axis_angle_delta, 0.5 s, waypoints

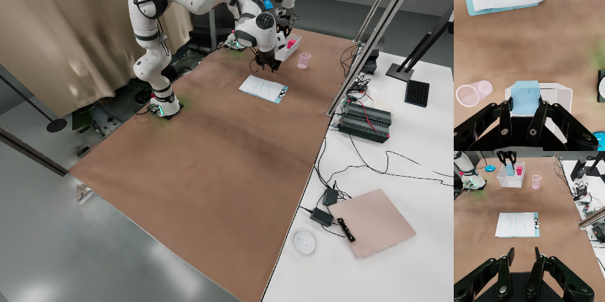R 559 -201 309, -2 53 -85, 100 2 -1, 52. L 404 466 182, -1 -1 -100, -100 8 1, 55. Camera 857 -1151 898, -30 48 -82, 86 51 -1

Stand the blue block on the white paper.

right position: 0.0 0.0 0.0; gripper: 5.3
left position: 3.2 -21.0 -1.6; rotation: 0.12 -0.10 0.99 3.8; gripper: 1.5
